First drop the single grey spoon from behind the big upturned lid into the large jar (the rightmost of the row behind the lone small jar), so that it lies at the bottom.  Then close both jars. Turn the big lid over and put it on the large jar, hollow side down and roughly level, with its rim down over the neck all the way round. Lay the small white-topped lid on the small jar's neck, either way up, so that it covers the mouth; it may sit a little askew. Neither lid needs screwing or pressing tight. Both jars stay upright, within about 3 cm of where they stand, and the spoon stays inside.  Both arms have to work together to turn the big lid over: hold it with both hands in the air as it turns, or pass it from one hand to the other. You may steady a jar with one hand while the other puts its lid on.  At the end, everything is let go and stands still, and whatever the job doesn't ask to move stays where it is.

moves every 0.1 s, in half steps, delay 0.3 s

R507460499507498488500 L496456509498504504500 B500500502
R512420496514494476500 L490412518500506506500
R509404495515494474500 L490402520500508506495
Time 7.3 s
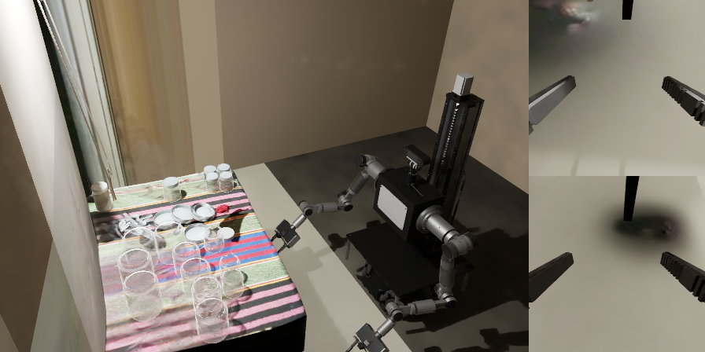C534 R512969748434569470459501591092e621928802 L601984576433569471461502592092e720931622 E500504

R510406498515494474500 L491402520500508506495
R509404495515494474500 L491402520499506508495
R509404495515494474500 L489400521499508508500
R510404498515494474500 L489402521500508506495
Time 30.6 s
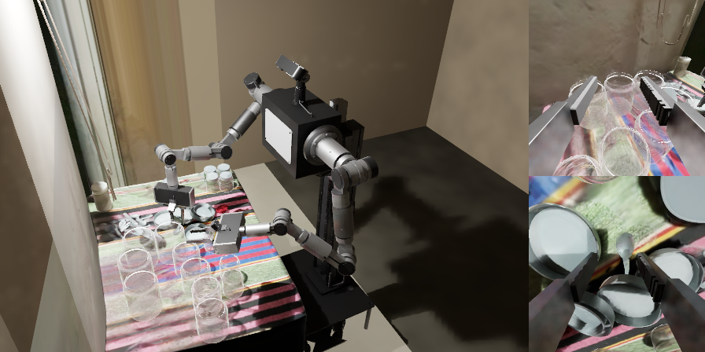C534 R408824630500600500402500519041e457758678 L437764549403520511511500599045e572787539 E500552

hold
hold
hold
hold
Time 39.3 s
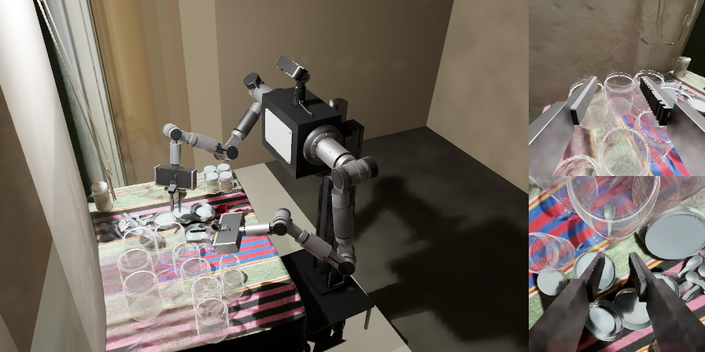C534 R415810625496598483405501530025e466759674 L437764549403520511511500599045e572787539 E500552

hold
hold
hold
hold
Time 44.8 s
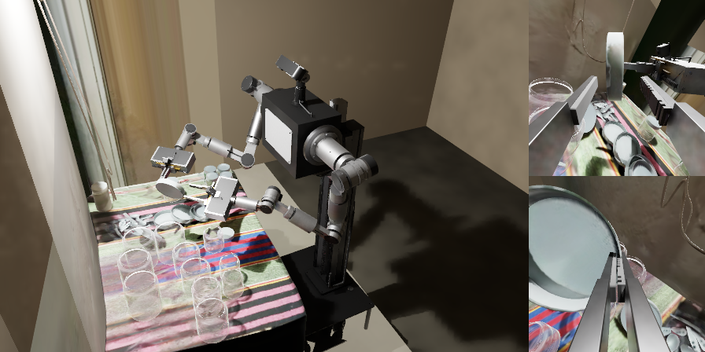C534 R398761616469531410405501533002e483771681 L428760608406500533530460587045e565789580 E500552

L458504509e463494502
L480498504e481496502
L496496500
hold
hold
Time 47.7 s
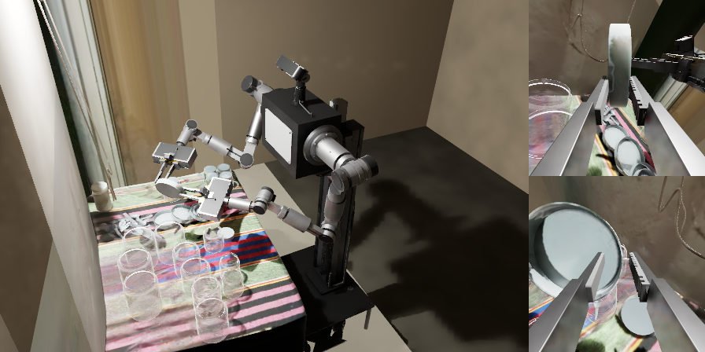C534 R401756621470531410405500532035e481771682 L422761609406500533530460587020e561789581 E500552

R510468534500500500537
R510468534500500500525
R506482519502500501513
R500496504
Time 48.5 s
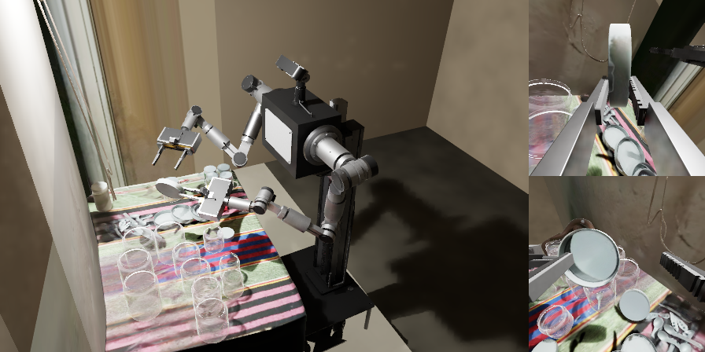C534 R404747631469531410405500532091e475771683 L422761609406500533530460587020e561789579 E500552

L499508506472504507490e493502477
L498518508445506513490e486504451
L497526507424508519490e481504429
L494534499408510524490e475500410
L493542488397512528490e473494400
L491548473389512531490e472486393
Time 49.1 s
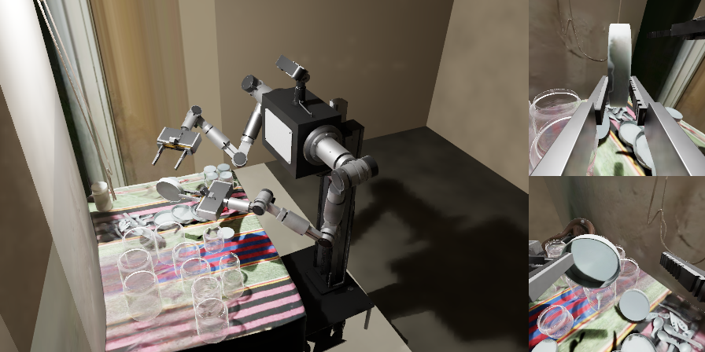C534 R404747631469531410405500532091e475771683 L421765611407504536536498593020e559789570 E500552

L489548459389512531490e471476390
L490544446392512530490e475470397
L489538441403510526490e478466407
L489532441419508521490e484466423
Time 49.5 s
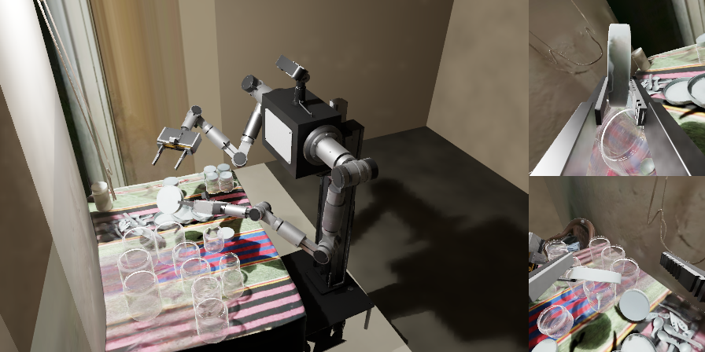C534 R404747631469531410405500532091e475771683 L419777604408515537533581549020e553786547 E500552

L490520451438508517490e488472443
L495510469464504509490e494482466
L499504488488502503490e497492488
hold
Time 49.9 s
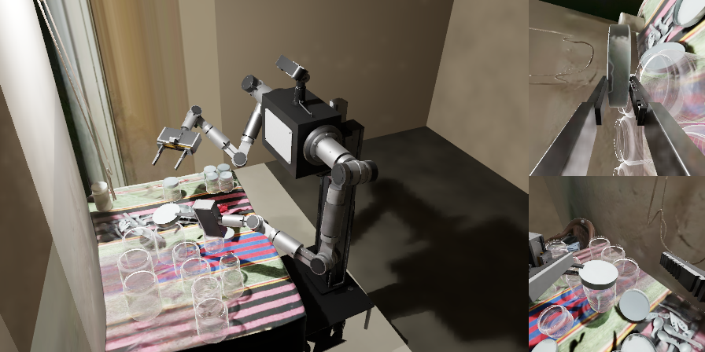C534 R404747631469531410405500532091e475771683 L418783593408521532521598497020e549781533 E500552

hold
hold
hold
L501504498
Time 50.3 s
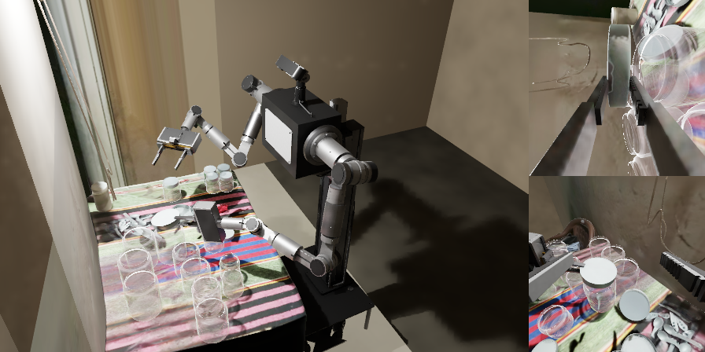C534 R404747631469531410405500532091e475771683 L418783593408521533520598494020e549780530 E500552

L501510498
L501512498
L500512500e514514522
L501510498e515514525
L502506501
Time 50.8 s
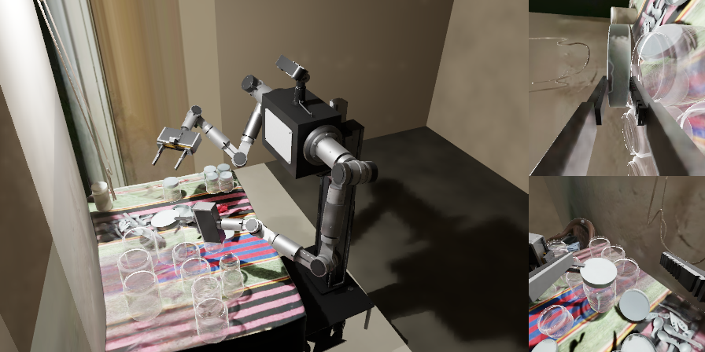C534 R404747631469531410405500532091e475771683 L417785592408521533520598493020e550781531 E500552

L500506500
L500506500
L502508501
L502508501
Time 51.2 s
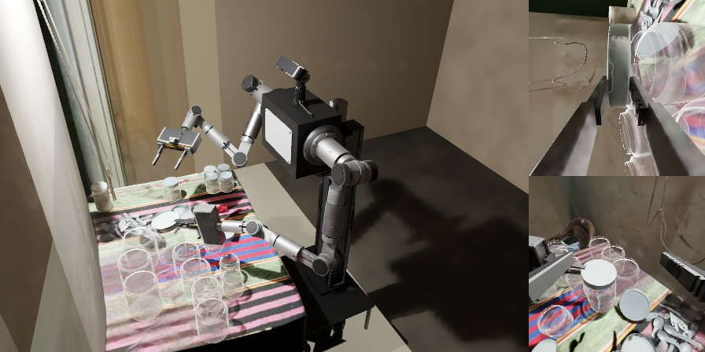C534 R404747631469531410405500532091e475771683 L417786592408521533520598494020e552782534 E500552

L500506500
L500506500e509508518
L503506499e511510519
L504508500
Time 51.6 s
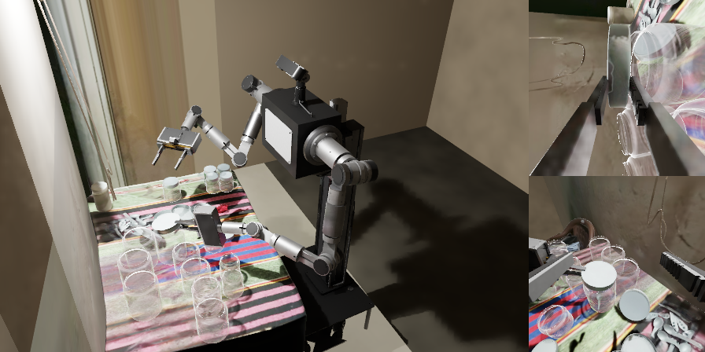C534 R404747631469531410405500532091e475771683 L417788592408521533520598493020e553783535 E500552

L503506499
L503506499
L503506499
hold
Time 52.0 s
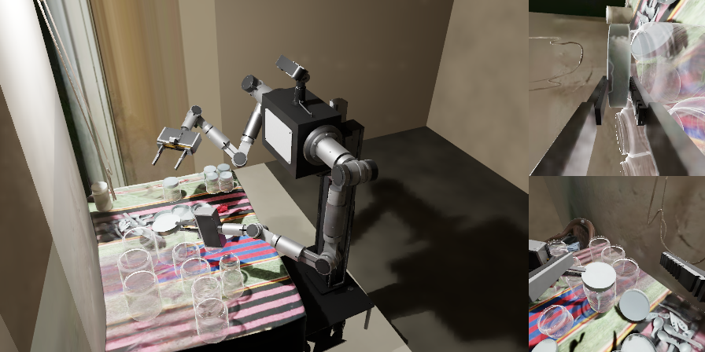C534 R404747631469531410405500532091e475771683 L418789592408521533520598494020e554784537 E500552

hold
hold
hold
L502500501500498500508
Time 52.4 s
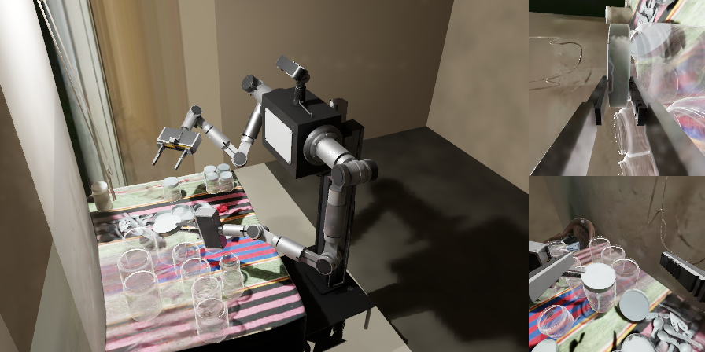C534 R404747631469531410405500532091e475771683 L418790592408521533520598494020e555785537 E500552

L502498501
L501496503500500500514
L499496502499500502507
L511494496
L524494492
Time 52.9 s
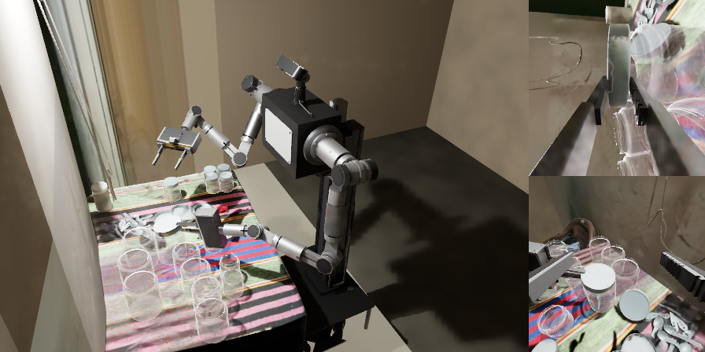C534 R404747631469531410405500532091e475771683 L419790592408521532520598494028e556785538 E500552

L519498494
L523488493
L534474490
L539452474
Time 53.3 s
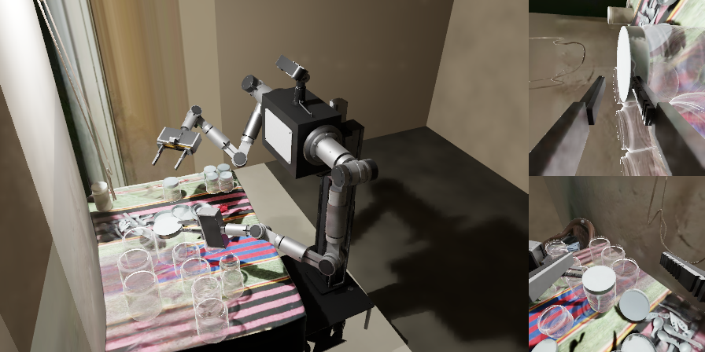C534 R404747631469531410405500532091e475771683 L422788590407520532519598494029e559784535 E500552

L539434461
L534430452e515476447
L532430449e514472449
L532430447
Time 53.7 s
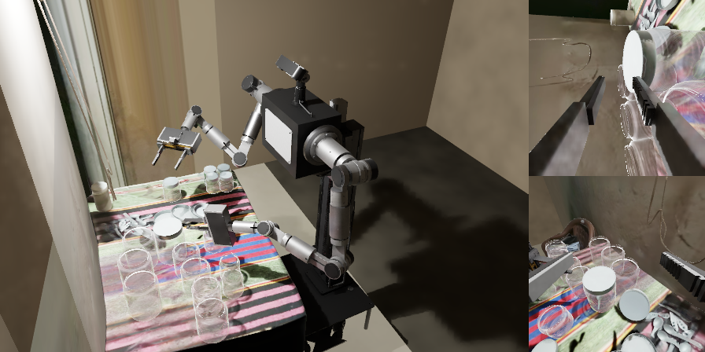C534 R404747631469531410405500532091e475771683 L430777585408520532519598493029e562781526 E500552

L532432444
L531430446
L531430446
L518462468
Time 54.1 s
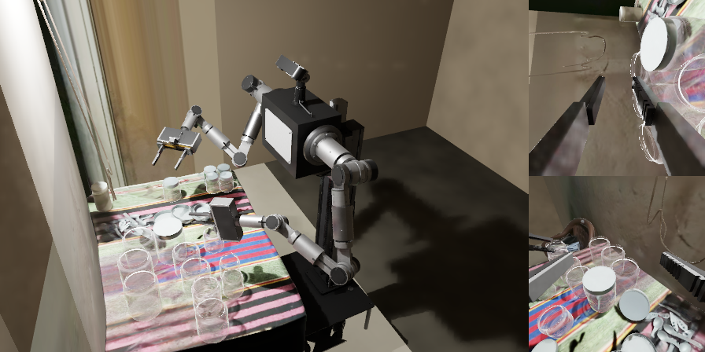C534 R404747631469531410405500532091e475771683 L437762574408520533519598493029e565773513 E500552

L503492493e502500501
hold
hold
hold
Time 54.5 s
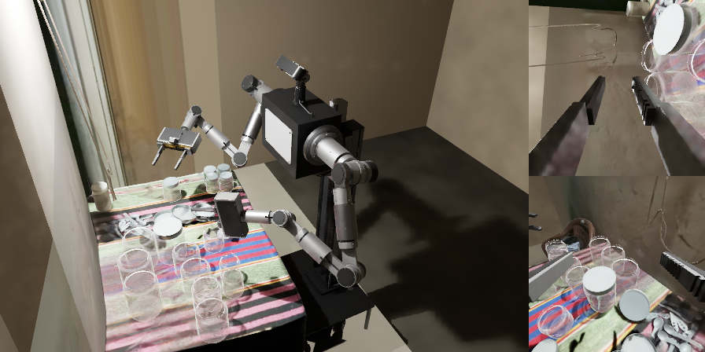C534 R404747631469531410405500532091e475771683 L440755568408520532519598493029e567766506 E500552

hold
R506512496504500497500e509502500
R523548485512500490500e522510504
R544592473524498483500e539518510
R568628466537496478500e553524515
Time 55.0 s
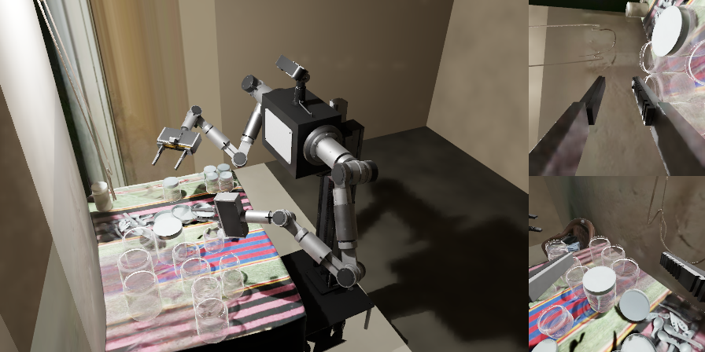C534 R404748631469532410405500532091e476772683 L440755568408520532519598493029e567767506 E500552

R589652472545498475500e565526518
R608664484550498475500e576524522
R620662496553498479500e582522524
R624648511552498485500e583516527
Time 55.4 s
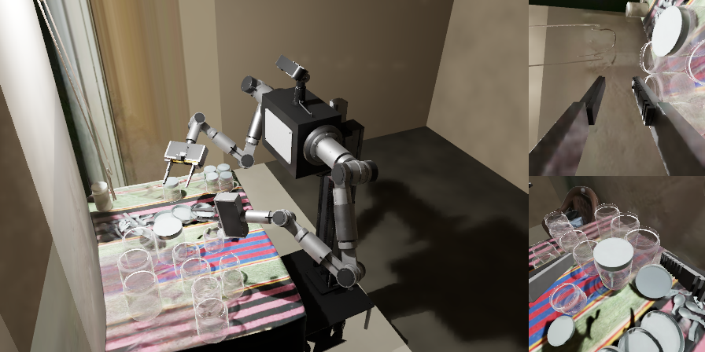C534 R418774624478558422406507532091e486776686 L440755568408520532519598494029e567767506 E500552

R623626522547498490500e580512528
R614602526541496493500e572506526
R592576527534496499500e561502521
R567550522524498501500e548498516
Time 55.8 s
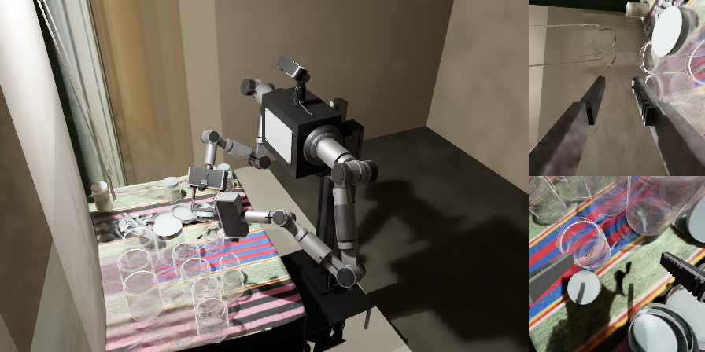C534 R448809627489588453406506534091e505780692 L440755568408520532519598494029e567767506 E500552

R540526513513500502500e529498510
R515508505e511500505
hold
hold
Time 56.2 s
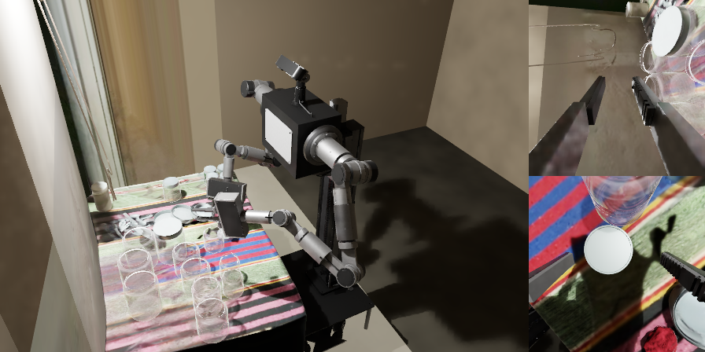C534 R460818630489594466406501533091e513780695 L440755568408520532519598494029e567767506 E500552

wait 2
R496522489e497502501
R494566471e497504510
R499574470e499504511
R502536487e500502504
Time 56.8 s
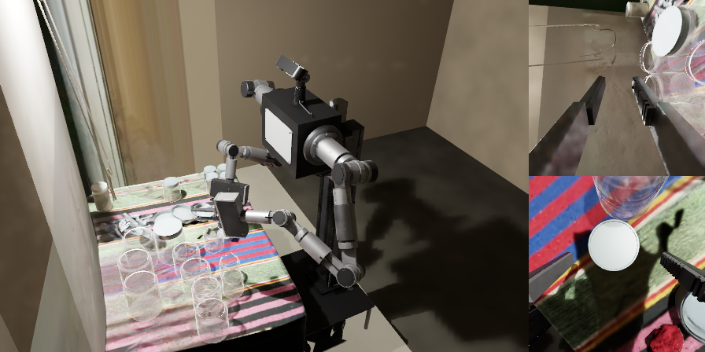C534 R460823628488594467406500534091e515780696 L440755568408520532519598493029e567767506 E500552

R501504498
hold
hold
hold
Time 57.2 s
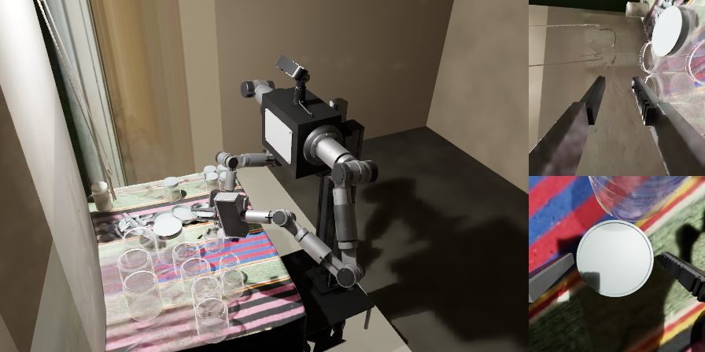C534 R460830625489594467406500533091e515781698 L440755568408520532519598493029e567767506 E500552

R500500500500500500469
R500500500500500500469
R500500500500500500480
R500500500500500500490
R500500500500500500490
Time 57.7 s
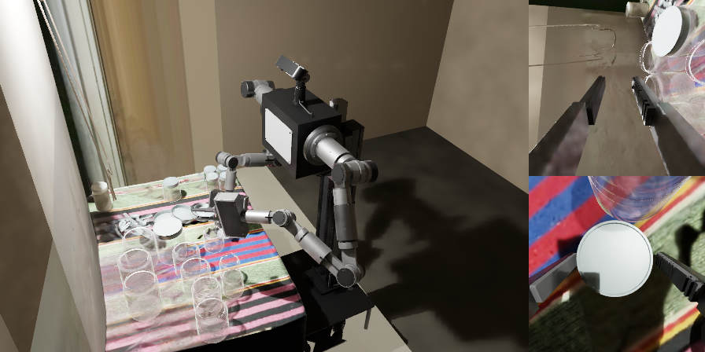C534 R460830625489594467406500533072e515781697 L440755568408520532519598493029e567767506 E500552

R500500500500500500490
R503460504
R505420507
R499406497
R494406490
R491406487
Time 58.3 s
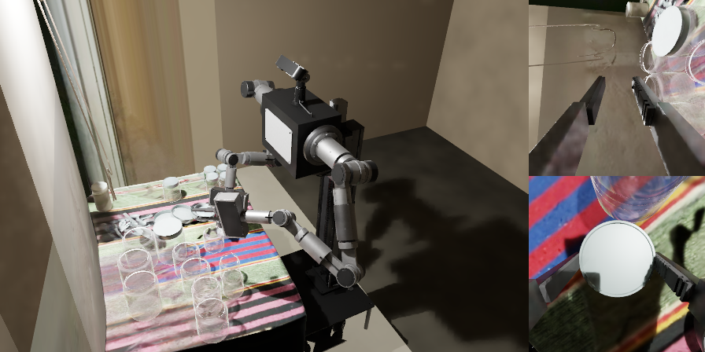C534 R460819626489594467406501534072e513779693 L440755568408520532519598493029e567767506 E500552

R488408483e438478450
R494448490e452490475
R496486498
hold
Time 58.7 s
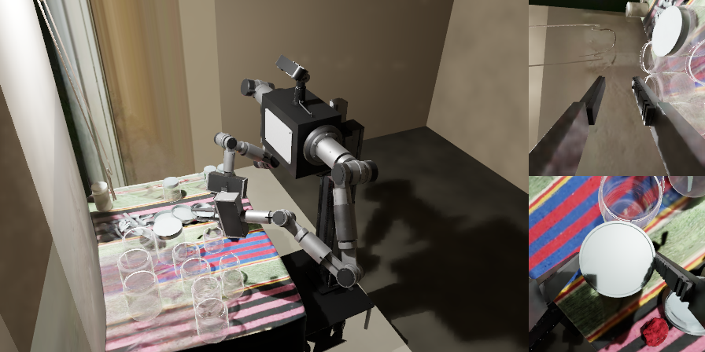C534 R459802624489594467406501534072e508776686 L440755568408520532519598493029e567767506 E500552

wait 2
R495502488e489496495
R479510465e472494489
R464516442e456490481
R457516433e450486480
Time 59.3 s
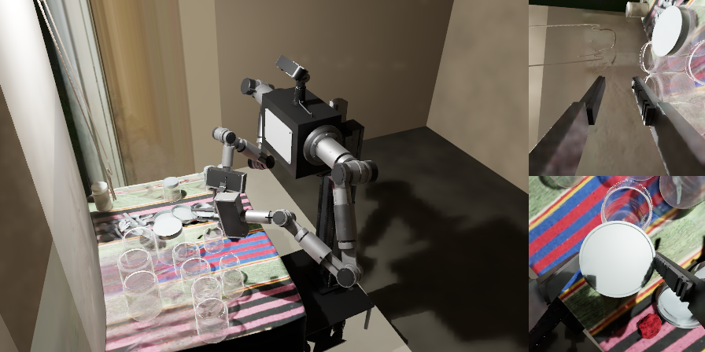C534 R458800623489594467406501533072e502774683 L440755568408520532519598493029e567767506 E500552

R463516440e453486482
R476510462e470490488
R489502486e488496497
R497500496
